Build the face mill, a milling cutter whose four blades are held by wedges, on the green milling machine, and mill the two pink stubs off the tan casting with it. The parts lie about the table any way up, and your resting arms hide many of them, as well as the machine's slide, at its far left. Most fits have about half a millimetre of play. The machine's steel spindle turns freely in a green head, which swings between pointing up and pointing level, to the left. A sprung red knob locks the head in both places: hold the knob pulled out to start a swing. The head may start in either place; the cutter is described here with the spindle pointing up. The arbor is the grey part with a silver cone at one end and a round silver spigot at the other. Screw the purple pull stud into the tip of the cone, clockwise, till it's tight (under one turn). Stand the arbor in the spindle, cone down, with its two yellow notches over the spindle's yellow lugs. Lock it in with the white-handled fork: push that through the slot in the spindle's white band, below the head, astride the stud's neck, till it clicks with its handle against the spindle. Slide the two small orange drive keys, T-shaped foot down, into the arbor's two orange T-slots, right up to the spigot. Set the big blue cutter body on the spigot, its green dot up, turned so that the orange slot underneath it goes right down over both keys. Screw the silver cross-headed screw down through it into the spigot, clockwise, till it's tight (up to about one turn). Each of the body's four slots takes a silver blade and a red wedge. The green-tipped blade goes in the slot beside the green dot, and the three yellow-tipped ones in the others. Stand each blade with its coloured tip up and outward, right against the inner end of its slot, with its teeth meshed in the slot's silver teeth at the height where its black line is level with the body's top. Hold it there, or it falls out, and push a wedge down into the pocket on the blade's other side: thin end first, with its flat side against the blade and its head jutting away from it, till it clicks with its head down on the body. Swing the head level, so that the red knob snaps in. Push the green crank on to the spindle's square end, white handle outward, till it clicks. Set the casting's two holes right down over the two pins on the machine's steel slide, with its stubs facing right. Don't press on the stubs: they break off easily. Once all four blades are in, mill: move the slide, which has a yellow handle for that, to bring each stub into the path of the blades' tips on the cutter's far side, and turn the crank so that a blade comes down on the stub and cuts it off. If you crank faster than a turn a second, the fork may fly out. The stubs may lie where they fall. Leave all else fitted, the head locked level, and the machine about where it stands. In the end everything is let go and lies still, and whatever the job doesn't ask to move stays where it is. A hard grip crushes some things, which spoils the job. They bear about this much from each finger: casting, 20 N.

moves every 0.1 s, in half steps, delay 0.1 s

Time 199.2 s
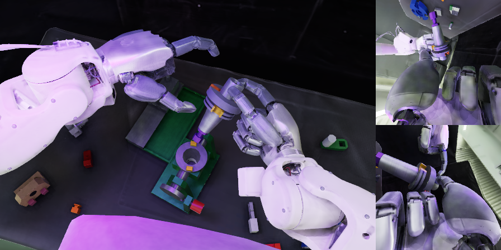C566 R522618320423478560473426438027e606601222 L504616323572568487540474588089e395615262

R506504499 L507498505467498516500e521484530
R506504499 L505498505467500516500
R504502499 L507498505467500516500
L509500504467500516500
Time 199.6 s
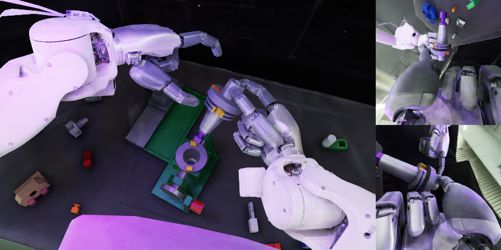C566 R523619320424478561473426439027e606600222 L505615324564571470540503591089e401612269

L509500502468500513500
L507498505467498516500e522462532
L507498505467498516500e520450534
L504498507469498515500
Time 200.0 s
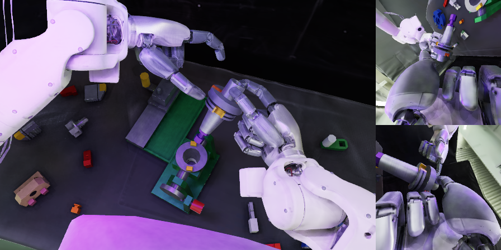C566 R523619320424478561473426439027e606600222 L507616325556567452537531587089e407607276

L507500505467500516500
L509500504467500516500e522424532
L509498504467500516500e517398529
L503496505482498510500
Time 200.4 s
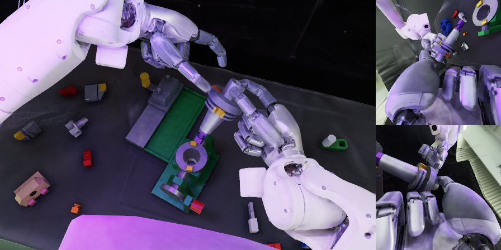C566 R523619320424478561473426439027e606600222 L508617326548559435532558575089e412596282

L505498497495500503500
L505504495494500501500
L503504495e500470502
L503502495497500503500e500464502
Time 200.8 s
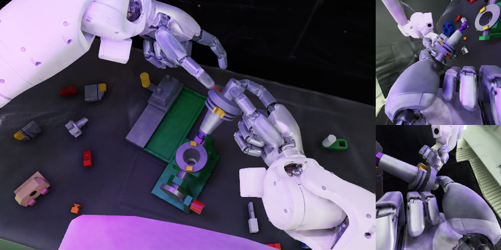C566 R523619320424478561473426439027e606600222 L509617326547555431529564571089e414589284

L503498497
L505502497496500501500
L503504495494500501500
L503504495495500503500e505468503
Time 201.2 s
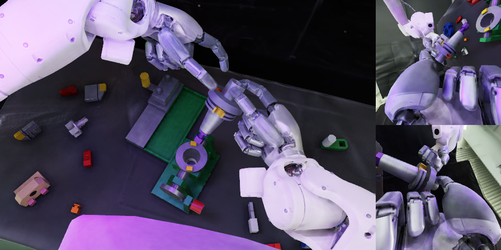C566 R523619320424478561473426439027e606600222 L510617325546554430528566570089e415584284

L503504495e505460503
L503498497498500500500
L505502495494500501500
L503504495
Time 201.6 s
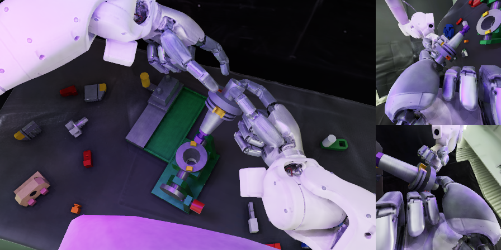C566 R523619320424478561473426439027e606600222 L511618324545553428527569567089e416580285

Le504478501
Re499490504 Le504476499
Re499490504 L502496502
hold
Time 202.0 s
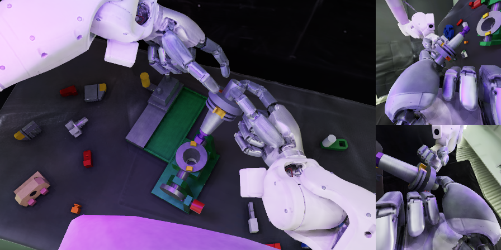C566 R523619320424478561473426439027e606599223 L511618324545552428527570567089e417577285

hold
hold
hold
hold
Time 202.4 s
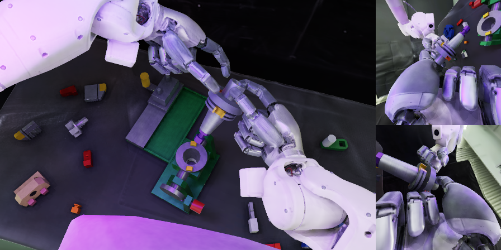C566 R523619320424478561473426439027e606599223 L511618324545552428527570567089e417577285

hold
hold
L503504493
L506508488
L504510491
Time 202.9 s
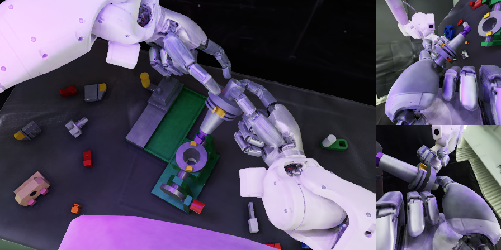C566 R523619320424478561473426439027e606599223 L512619323545552427527570566089e417576285

L504508491e500472498
L504508491500498498500e501464496
L505502493
L503504493
